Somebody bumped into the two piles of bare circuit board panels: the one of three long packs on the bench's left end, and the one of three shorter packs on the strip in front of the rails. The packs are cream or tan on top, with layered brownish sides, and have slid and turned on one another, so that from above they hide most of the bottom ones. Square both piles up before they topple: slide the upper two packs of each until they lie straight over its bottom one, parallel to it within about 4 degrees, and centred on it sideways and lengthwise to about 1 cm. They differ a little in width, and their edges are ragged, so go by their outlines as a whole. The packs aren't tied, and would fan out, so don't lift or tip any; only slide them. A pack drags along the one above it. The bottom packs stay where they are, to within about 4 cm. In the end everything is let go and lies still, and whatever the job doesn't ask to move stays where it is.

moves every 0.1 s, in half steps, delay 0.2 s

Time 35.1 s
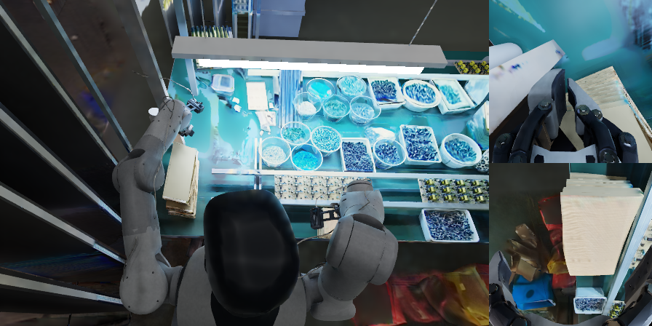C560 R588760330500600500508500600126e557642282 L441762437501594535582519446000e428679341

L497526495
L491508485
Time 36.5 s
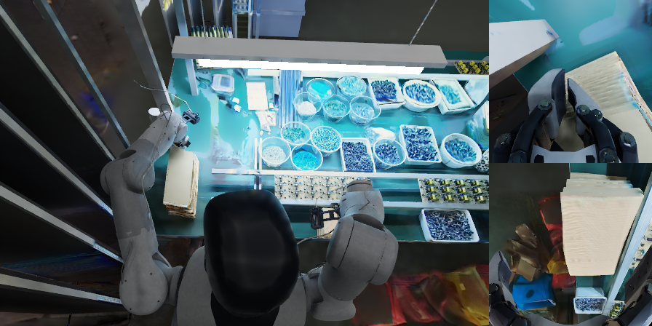C560 R588760330500600500507500600126e557642282 L437769428500594533582519446000e423674338

L524458480490502500500
L536476459486502501500
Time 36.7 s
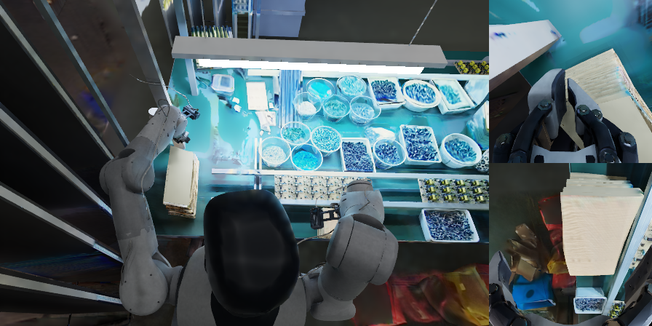C560 R588760330500600500507500600126e557642282 L438762429500595533582518446000e424672337

L541470456489502501500
L540470457492502501500
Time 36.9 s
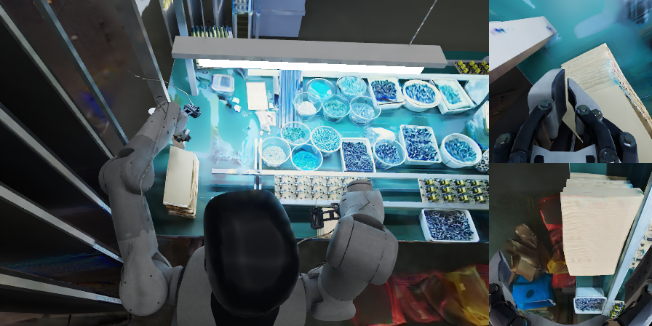C560 R588760330500600500507500600126e557642282 L440759426500596528582516445000e424670336

L524482473
L520486478494500501540
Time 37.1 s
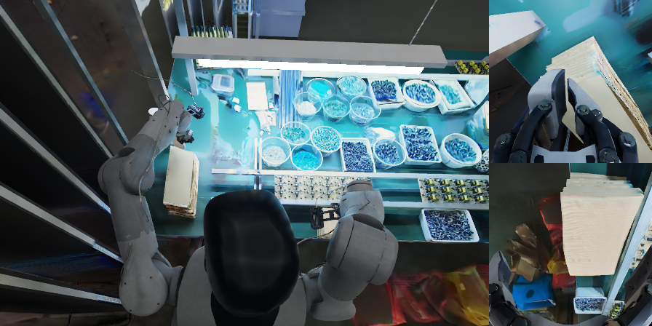C560 R588760330500600500507500600126e557642282 L444756421500597524581514444000e425668335

L520486475494500501540
L520484478494500501540
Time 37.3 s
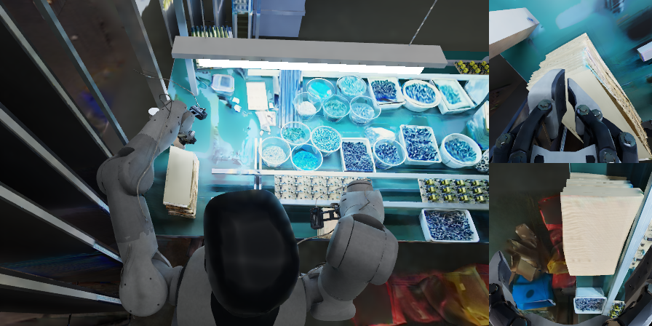C560 R588760330500600500507500600126e557642282 L446755419501597523581513443000e425666334

L516486480496500502540
L514490486497500500540
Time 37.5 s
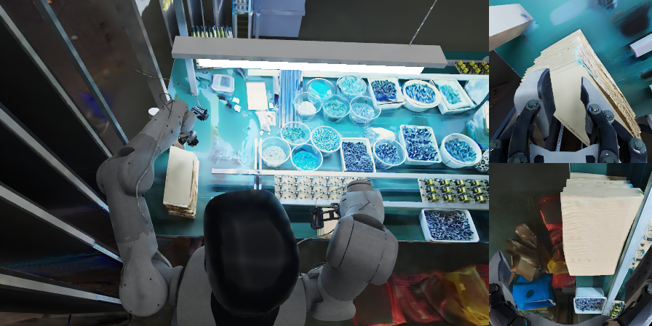C560 R588760330500600500507500600126e557642282 L447754417501598521581512443028e426665333

L513492487497500500540
L510492488497500500540
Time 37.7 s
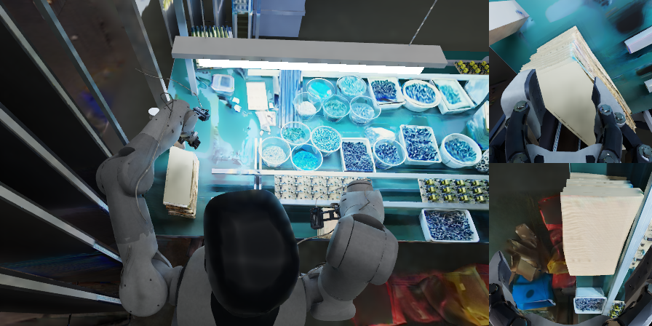C560 R588760330500600500507500600126e557642282 L449752415500598519582511443062e426664332

L510492488499500502540
L510492488499500502529
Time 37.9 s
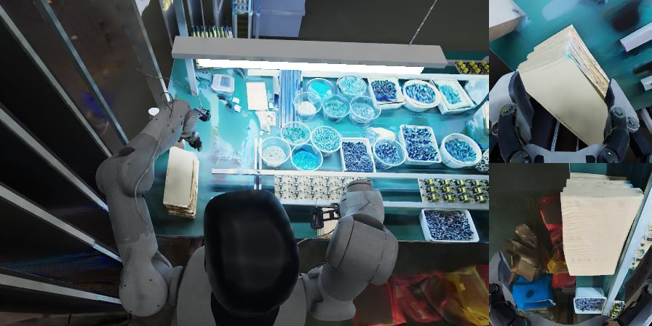C560 R588760330500600500507500600126e557642282 L450752414501598518582510443090e426663332

L509494489497502500514
L505496494
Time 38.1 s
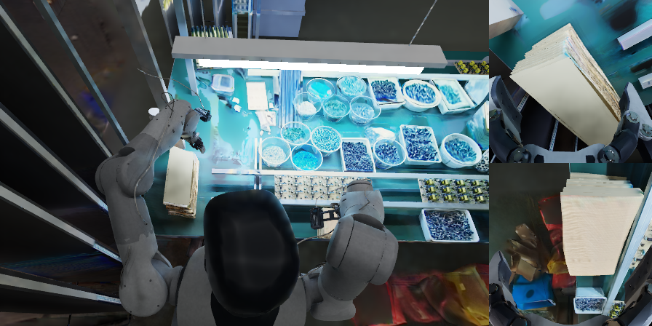C560 R588760330500600500507500600126e557642282 L450751413500598518582510443111e426663332

L503496500
L502498501
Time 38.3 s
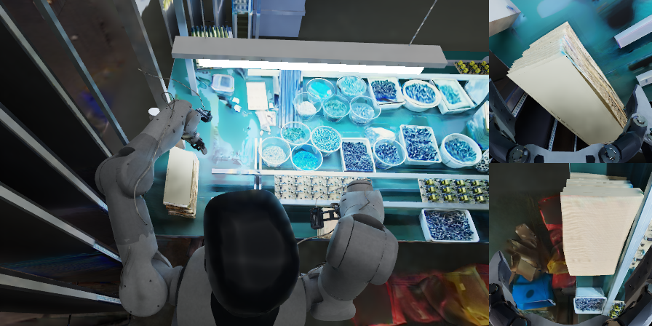C560 R588760330500600500507500600126e557642282 L451751412500599517581509443125e426662331

hold
hold
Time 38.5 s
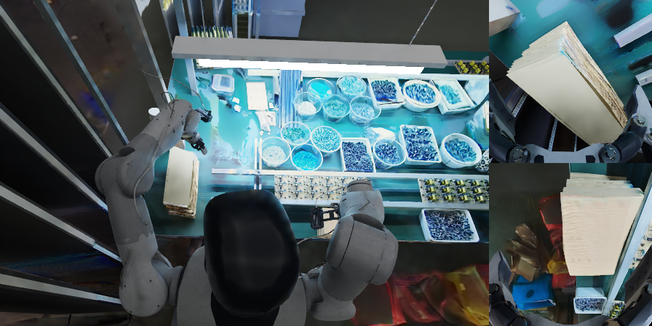C560 R588760330500600500507500600126e557642282 L451750412501599517581509442125e427662331

hold
hold
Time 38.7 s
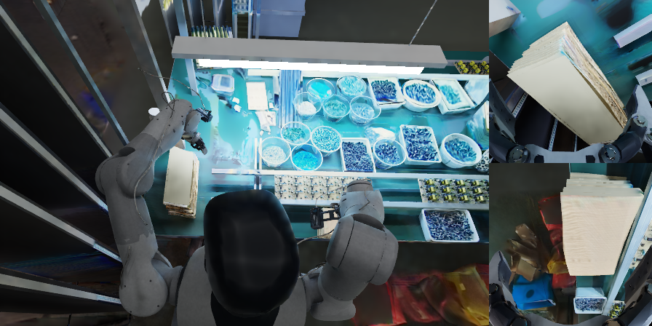C560 R588760330500600500507500600126e557642282 L451750412501599517581509442125e427662331

hold
hold
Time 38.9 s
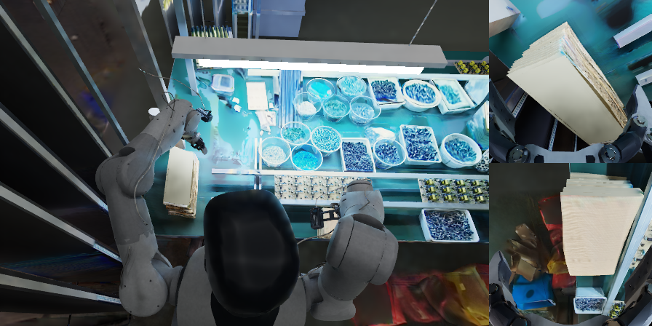C560 R588760330500600500507500600126e557642282 L452750412500599517581509442125e427662331

hold
hold
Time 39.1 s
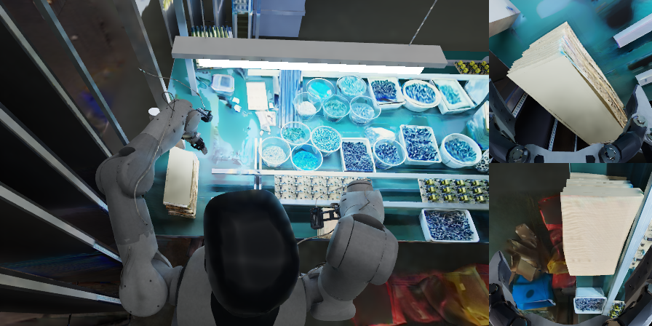C560 R588760330500600500507500600126e557642282 L452750412500599517581509442125e427662331

hold
hold
